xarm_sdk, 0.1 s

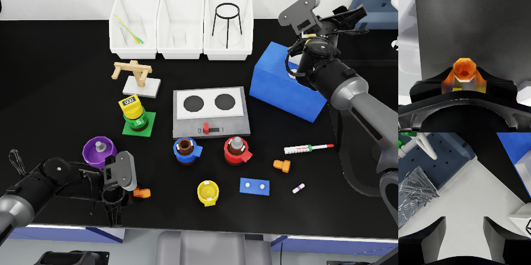R 530 -252 264, 89 -35 -30, 4 69 -72, 56. L 171 194 56, 14 -50 -85, 96 27 0, 30. Camera -9 4 697, 48 6 -87, 4 -100 -4
right.set_servo_cartesian([529.7, -252.2, 264.3, -112.5, 38.9, -126.4])
right.set_gripper_position(557)
left.set_servo_cartesian([171.1, 193.5, 56.1, -179.8, 31.5, 106.0])
left.set_gripper_position(293)

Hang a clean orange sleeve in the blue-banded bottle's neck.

right.set_servo_cartesian([529.6, -252.0, 264.1, -112.5, 38.9, -126.4])
right.set_gripper_position(554)
left.set_servo_cartesian([174.2, 192.5, 64.9, -178.1, 31.6, 109.5])
left.set_gripper_position(0)
